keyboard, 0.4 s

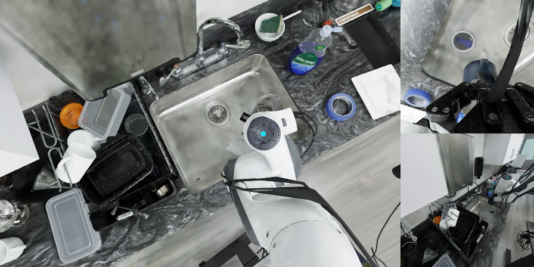R 198 845 226, 20 93 30, -86 2 51, 15. Camera 975, 0 97 23, 100 0 0

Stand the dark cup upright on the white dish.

> d108 r8 w16 e11 x15
